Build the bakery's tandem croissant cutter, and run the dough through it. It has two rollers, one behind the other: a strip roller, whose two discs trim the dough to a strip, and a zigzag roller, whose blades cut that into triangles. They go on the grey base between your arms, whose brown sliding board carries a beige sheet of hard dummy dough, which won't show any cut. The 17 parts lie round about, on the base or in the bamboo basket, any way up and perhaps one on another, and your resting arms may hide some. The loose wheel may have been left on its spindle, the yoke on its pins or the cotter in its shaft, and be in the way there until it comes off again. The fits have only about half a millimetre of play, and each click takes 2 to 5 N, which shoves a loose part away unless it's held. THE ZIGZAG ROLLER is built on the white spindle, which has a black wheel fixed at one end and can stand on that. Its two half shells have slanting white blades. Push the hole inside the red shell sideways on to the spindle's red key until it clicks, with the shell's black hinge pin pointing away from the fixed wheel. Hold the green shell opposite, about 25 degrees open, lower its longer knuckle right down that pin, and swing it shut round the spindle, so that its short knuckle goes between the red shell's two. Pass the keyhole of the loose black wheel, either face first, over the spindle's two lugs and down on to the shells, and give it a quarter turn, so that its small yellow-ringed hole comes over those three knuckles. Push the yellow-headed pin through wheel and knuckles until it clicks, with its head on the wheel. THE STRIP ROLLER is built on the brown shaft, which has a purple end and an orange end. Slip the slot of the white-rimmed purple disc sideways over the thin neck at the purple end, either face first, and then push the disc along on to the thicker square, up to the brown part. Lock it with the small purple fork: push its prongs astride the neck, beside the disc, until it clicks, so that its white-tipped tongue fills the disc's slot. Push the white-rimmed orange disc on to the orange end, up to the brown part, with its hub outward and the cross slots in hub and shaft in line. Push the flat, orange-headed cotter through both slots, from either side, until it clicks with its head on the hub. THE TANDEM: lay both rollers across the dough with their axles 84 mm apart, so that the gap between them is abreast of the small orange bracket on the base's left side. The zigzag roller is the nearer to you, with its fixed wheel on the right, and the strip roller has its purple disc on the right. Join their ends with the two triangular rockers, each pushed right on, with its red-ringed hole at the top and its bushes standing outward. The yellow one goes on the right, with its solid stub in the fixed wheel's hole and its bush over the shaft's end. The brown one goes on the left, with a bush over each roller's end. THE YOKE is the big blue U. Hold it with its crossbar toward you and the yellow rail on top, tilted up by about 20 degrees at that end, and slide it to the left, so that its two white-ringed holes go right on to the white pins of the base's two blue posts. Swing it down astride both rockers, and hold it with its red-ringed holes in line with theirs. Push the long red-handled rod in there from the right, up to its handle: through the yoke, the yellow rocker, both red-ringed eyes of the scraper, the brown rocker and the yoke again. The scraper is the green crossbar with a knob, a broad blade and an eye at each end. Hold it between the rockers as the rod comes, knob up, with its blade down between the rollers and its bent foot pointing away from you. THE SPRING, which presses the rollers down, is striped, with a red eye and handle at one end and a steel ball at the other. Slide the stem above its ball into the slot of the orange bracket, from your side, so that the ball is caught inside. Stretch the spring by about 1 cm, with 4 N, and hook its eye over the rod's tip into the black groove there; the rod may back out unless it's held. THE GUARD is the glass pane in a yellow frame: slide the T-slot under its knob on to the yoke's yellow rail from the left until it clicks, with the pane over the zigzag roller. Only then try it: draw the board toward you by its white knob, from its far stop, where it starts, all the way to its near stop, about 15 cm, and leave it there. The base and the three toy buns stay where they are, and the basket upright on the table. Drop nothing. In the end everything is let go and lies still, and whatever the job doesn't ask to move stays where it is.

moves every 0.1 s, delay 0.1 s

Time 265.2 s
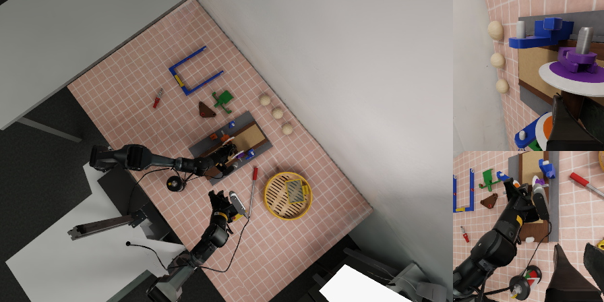C582 R500787252508583555549544425026 L511835305561565545445576465020

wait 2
L500503500
L500506500
L500506500
L500507501
L501507501
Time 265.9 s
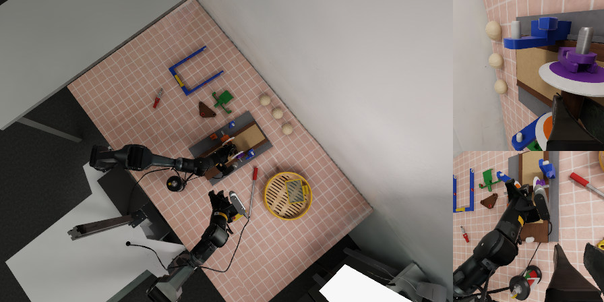C582 R500787252508583555549544425026 L511836305561565545445576465020

L501506501499500501490
L500506500
L500505500
L501502499
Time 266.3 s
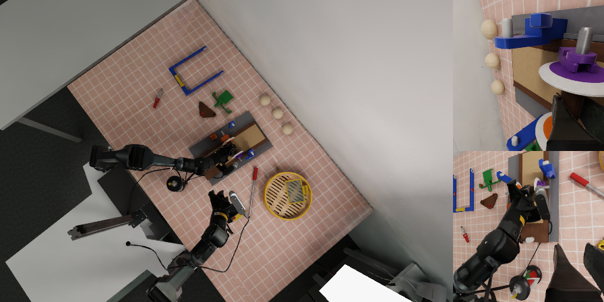C582 R500787252508583555549544425026 L511839305561566545444575465020

hold
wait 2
L500501500500500500517
L500500500500500500517
L500500500500500500514
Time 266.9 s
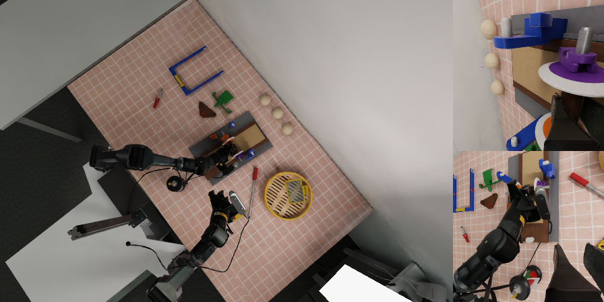C582 R500787252508583555549544425026 L511839305561566545444575465028

hold
hold
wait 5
L493493495
L485486490
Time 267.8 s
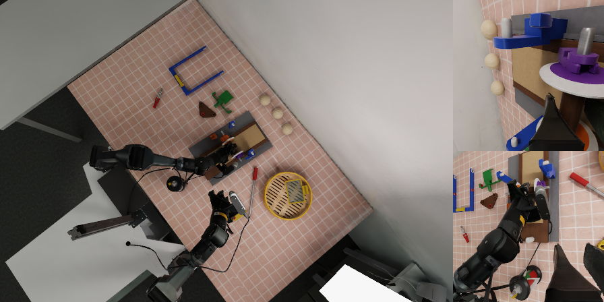C582 R500787252508583555549544425026 L511839305561566545444575465036

L478480489495496499483
L474476488491493498483
L475480493486489497491
L475486498483486497500
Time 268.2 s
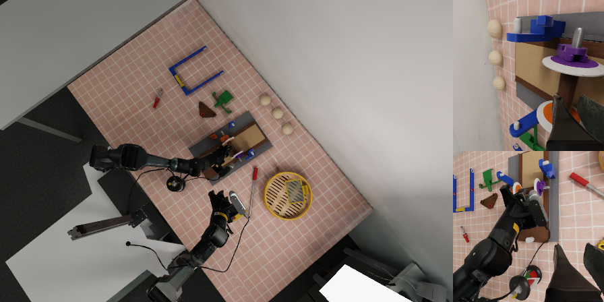C582 R500787252508583555549544425026 L506832302561566543448575459020

L475493500481484498500
L474496502480484498500
L474497502480483499500
L474498502480483499500
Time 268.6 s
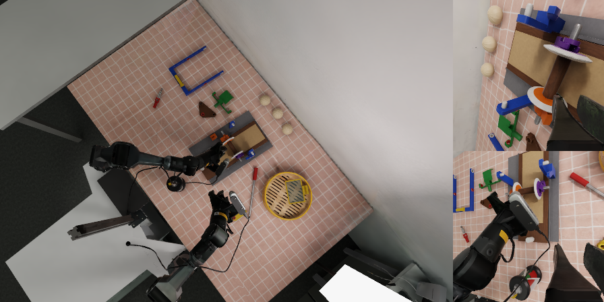C582 R500787252508583555549544425026 L500828301558572538458566438019

L473500500480483499500
L473501499480483500500
L473503497480483500500
L473503496480483500500
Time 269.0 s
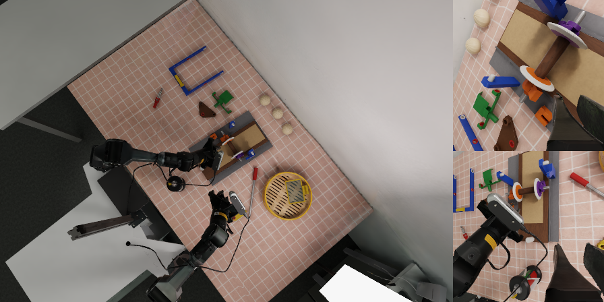C582 R500787252508583555549544425026 L493827301553578532473552419019

L472504496480483501500
L473505495480483501500
L473505493480483502500
L473505492480483502500
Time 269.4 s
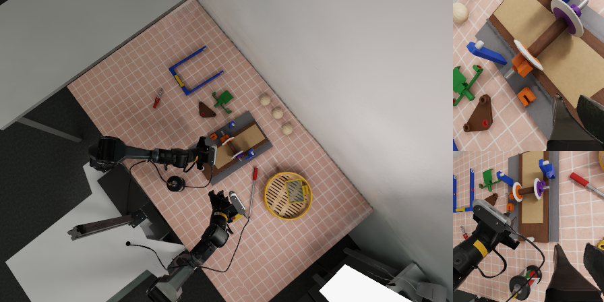C582 R500787252508583555549544425026 L485828300548584524489533406019

L473506491480483502500
L472507491481482503500
L472507491481482503500
L472506490481482503500
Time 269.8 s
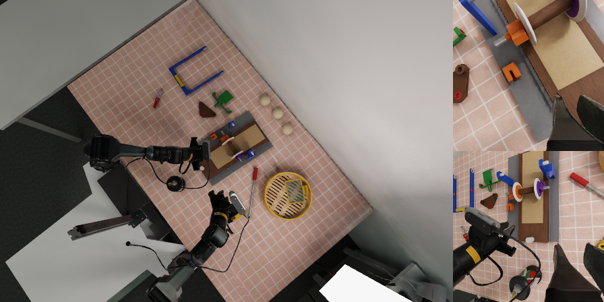C582 R500787252508583555549544425026 L478829298544589515508513401019

L472506489481482504500
L473506489481482504500
L473506488481482504500
L473507488481482505500
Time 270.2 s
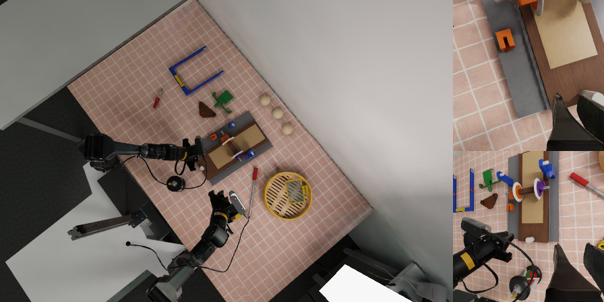C582 R500787252508583555549544425026 L470831295540592506528494404019

L473506487482482505500
L474505487482482505500
L474505487482482505500
L474505487482482505500
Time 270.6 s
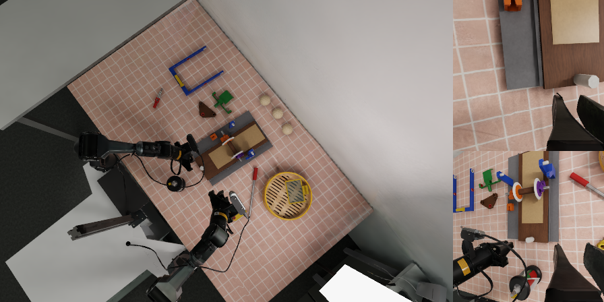C582 R500787252508583555549544425026 L463832292536593496547478414019

L475504486482482506500
L476503486482482505500
L477502486482482505500
L477502486483482506500
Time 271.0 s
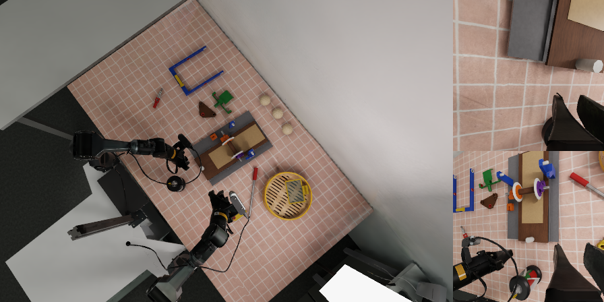C582 R500787252508583555549544425026 L456833288534593485564466431019

L478502486483481506500
L479501485483481506500
L479500486482481506500
L480500486482481506500
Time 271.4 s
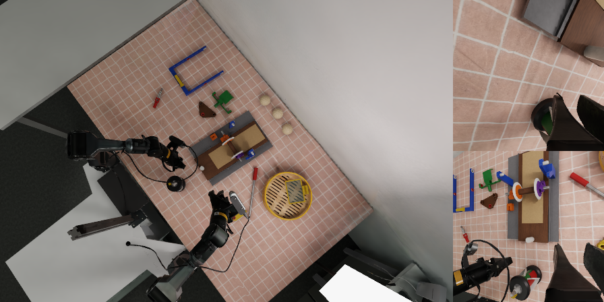C582 R500787252508583555549544425026 L450833284533591476578459453019

L481499486483482506500
L482498486483482506500
L483497487483482505500
L484497488484483505500
